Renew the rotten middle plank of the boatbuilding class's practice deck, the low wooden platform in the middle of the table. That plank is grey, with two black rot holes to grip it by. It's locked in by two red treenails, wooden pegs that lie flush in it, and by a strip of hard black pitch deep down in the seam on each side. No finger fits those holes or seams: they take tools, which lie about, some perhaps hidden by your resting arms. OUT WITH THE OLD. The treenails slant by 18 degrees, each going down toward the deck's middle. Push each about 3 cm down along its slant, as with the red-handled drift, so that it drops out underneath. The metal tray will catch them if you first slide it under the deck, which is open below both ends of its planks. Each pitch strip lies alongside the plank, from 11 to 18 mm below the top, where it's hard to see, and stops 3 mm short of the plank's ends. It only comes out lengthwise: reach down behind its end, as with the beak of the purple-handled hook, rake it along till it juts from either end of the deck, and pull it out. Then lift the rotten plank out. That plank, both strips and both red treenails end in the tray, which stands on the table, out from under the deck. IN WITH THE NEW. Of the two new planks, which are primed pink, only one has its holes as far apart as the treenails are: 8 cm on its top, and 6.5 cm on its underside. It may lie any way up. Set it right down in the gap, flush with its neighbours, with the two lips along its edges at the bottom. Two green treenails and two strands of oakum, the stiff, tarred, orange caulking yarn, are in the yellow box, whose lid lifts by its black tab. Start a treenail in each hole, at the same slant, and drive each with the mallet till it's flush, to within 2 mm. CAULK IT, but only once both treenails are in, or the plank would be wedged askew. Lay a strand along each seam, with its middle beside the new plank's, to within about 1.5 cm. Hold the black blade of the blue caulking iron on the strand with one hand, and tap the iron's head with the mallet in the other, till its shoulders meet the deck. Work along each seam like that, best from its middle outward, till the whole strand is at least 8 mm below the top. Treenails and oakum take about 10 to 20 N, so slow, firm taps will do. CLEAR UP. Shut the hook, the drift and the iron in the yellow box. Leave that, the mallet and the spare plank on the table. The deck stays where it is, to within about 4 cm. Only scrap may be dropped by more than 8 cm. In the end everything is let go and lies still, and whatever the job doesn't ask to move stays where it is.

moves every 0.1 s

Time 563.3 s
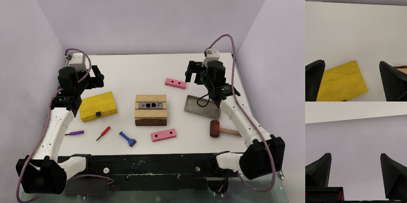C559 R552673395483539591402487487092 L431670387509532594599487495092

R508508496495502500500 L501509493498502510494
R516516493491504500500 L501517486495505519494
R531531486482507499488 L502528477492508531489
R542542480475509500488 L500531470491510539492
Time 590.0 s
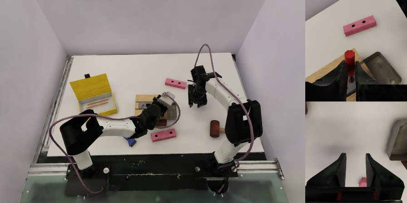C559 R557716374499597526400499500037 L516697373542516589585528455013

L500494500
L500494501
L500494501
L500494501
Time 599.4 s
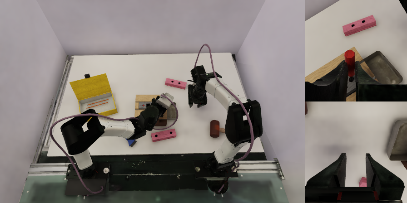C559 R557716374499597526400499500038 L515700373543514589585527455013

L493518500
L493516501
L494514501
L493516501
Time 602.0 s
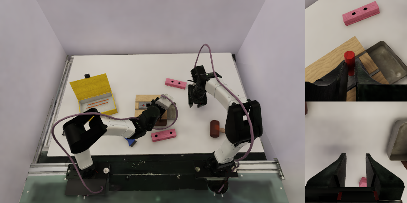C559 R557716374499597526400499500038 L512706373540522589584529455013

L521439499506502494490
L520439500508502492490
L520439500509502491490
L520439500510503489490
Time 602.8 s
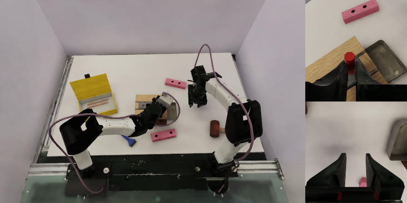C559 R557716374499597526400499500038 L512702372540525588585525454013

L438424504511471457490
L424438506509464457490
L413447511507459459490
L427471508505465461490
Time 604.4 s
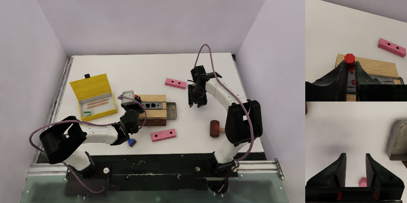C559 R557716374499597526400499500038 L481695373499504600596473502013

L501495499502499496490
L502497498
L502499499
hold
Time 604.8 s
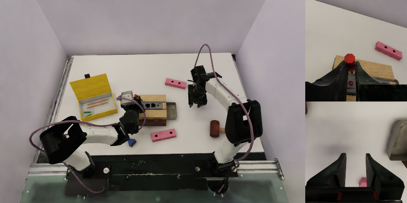C559 R557716374499597526400499500038 L482693373498502600595469503013

hold
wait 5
L499501501494502500490
L497502502489503500490
L497500502484505500490
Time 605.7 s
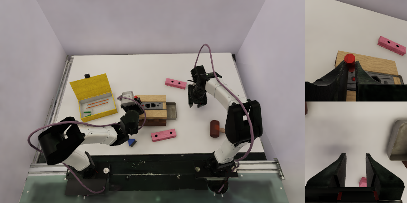C559 R557716374499597526400499500038 L481696372499508600596472503013

L499493503483505497490
L501494503484505497490
L501502500485506499490
L500506499489504500490
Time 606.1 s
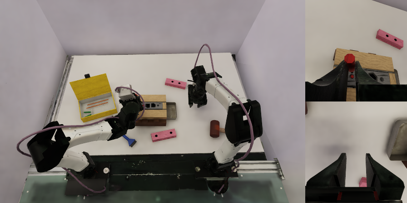C559 R557716374499597526400499500038 L481695373504521598595470503013

L500503499493503500490
L501494501497501498490
L501490502
L501490502
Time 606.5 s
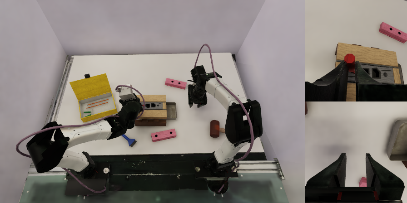C559 R557716374499597526400499500038 L481697372505526596596471503013

L501491502
L500491502
L500492502
L500494502
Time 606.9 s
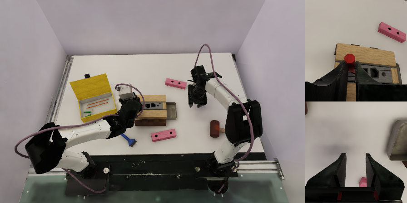C559 R557716374499597526400499500038 L481695373506527596595470503013

L500496501
L500498501
L500498501
L500498501
L500498501
L500498501
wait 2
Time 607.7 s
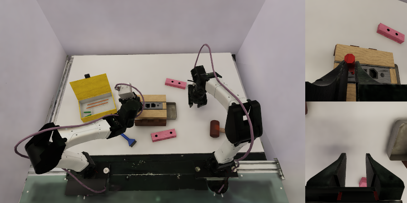C559 R557716374499597526400499500038 L481695373506526596595469503013

hold
hold
hold
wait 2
R480499500 L502502499
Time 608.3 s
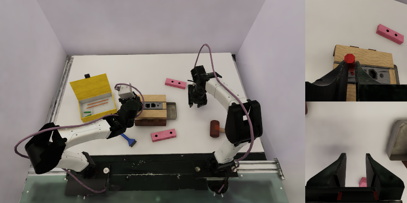C559 R557716374499597526400499500038 L481694373506526596595469503013

R460499501 L504504498500501501490
R443500502500500500500 L504504498
R436501502 L505504498
R453508500500503498500 L504505498
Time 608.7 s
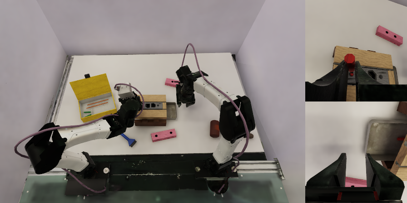C559 R539716374496596526400497494038 L481694373505525597595468503013

R470514500500505498500 L503506497
R488513500500506497500 L504508497
R496508503501505498500 L504509498
R499503504502504498500 L504511498
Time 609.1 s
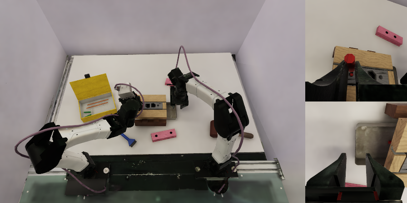C559 R534719373497597524400498497038 L481694373505525597595468503013

R500501503502502498500 L504512498
R500501503502502498500 L504512497
R500501502 L503513497
R499501502 L503512496
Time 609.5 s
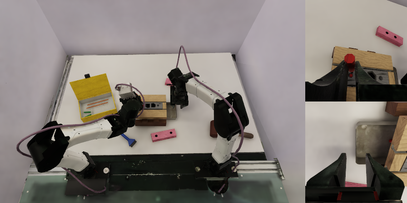C559 R534719374499597525400499499038 L482695374505524597595468503013

L502512496
L502512495
L501512495498501502490
L501512494498501502490
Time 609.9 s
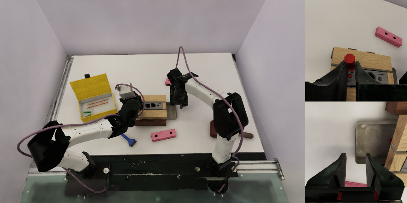C559 R534719374500597526400500500038 L482695374505524597594467503013

L501513494498502502490
L501512495498502502490
L499511496498501502490
L499509497
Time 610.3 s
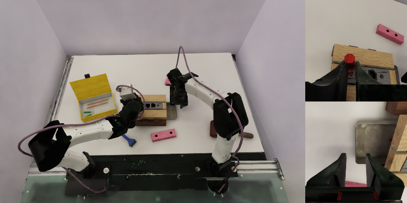C559 R534719374500597526400500500038 L482697373505525597595468503013

L500505498
L500503499
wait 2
L501504499
L502507499
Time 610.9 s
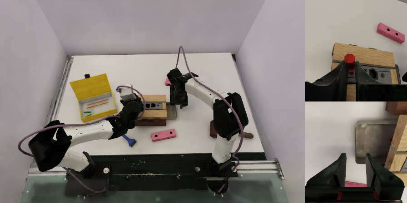C559 R534719374500597526400500500038 L482697373505525597595468503013

L503511499
L505515499
L506520498
L507525499498501502490
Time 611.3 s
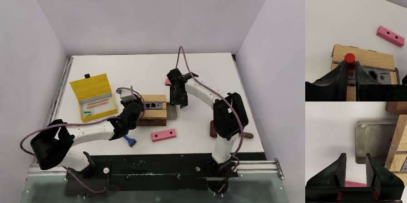C559 R534719374500597526400500500038 L482697374502521598594467505013

L509530498497503502490
L511535496495505503490
L512535493493507504490
L513534491492508505490
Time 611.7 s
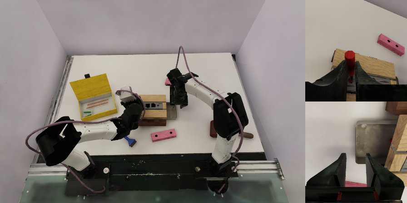C559 R534719374500597526400500500038 L481698376497516599593464509013

L513533490490510506490
L513533489490511506490
L514533489490511506490
L514533489490511507490
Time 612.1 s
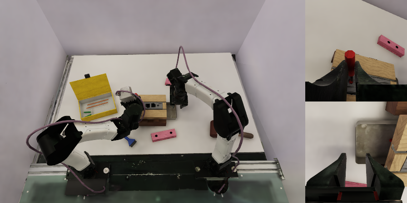C559 R534719374500597526400500500038 L481698376496516599593463509013

L514533489489511507490
L514533489489511507490
L514533488489511507490
L514533488489511507490
L514533489489511507490
L514533489489511507490
L514533489489511507490
L500500500500500500490
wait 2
L502501499
R501510501 L499496500
R503521502 L495490501
R503529502 L497488497501496502490
R504536499 L498486493503492504490
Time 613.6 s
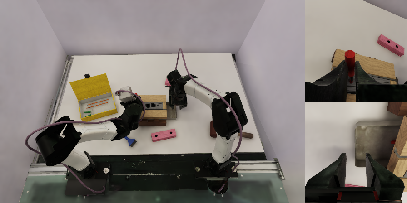C559 R534724374500597526400500500038 L481698375496516599593464509013

R502529500 L499486491504488505490
R501520502 L499484492506485505490
R501511503 L496486498505486504490
R502506502 L495488501504487503490
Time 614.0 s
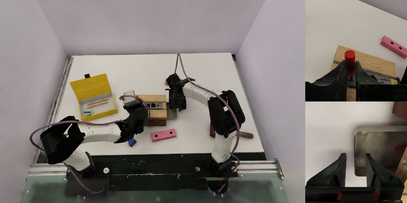C559 R534729375500596526400500500038 L482697372488513598593468516013

R503505499 L495490503504491502490
R504505498 L497492503503493501490
R504505497 L498492503502495501490
R505505497 L498492503502496501490
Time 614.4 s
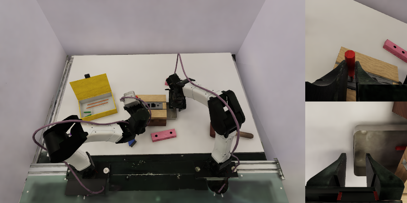C559 R533730375499596527400499500038 L482697372484511598593468519013

R504504497499500500462 L499492503501497501490
R502502499499500500462 L499492503501497501490
R502500501500501500474 L499492503
L499492503
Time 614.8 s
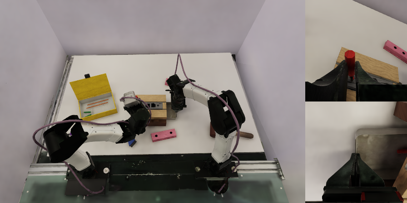C559 R534731374499597526400499499002 L482697372483511598593468520013

L499492503
L500494502
L499497501
hold
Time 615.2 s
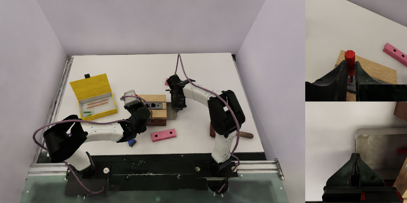C559 R534731374499597526400499500002 L482695372481510598592468521013

hold
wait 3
L499501502
L498502503
L498502503
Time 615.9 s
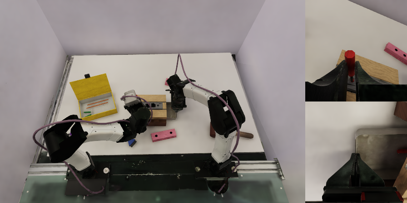C559 R534731374499597526400499500002 L481695372481510598593470521013

L500502502
L502504501
L504505500
L504506500
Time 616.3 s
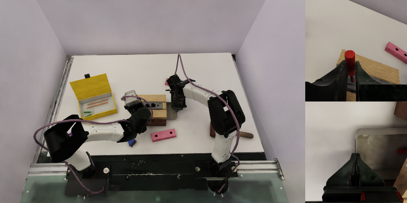C559 R534731374499597526400499500002 L482696372481510598593471522013

L504506499
L503504500
L502504500501500497490
L502504500501500497490
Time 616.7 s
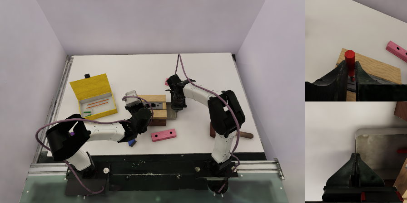C559 R534731374499597526400499500002 L482697373481510598593471522013

L501503500
L501502500
L501502500
L501502500
L501502500
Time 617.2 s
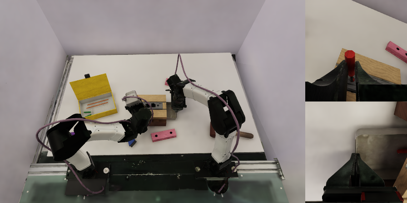C559 R534731374499597526400499500002 L482697373480510598593470522013

L501503500
L500503499
L500503499
L499503499
